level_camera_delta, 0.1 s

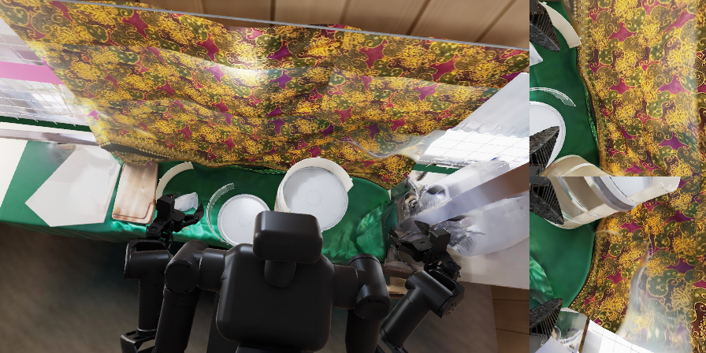R 517 1140 235, -21 59 78, 97 4 24, 95. L -255 1147 329, 31 59 74, 93 -1 -37, 95. Camera 1500, 2 94 34, 100 -2 0

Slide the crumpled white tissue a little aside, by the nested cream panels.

L516515514500507496500
